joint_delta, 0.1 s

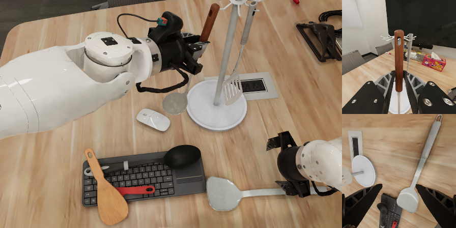R joints -155 -3 137 -130 177 -28 -51, 341 -277 128, 37 10 -92, -92 -13 -38, 82. L joints -20 -63 26 -89 -107 4 -2, 563 -118 355, 50 -80 -33, -85 -53 1, 18. Camera 95 16 800, 54 -8 -84, -14 -99 0

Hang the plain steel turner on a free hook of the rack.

R611511375508506466479501 L500500500500500500500482
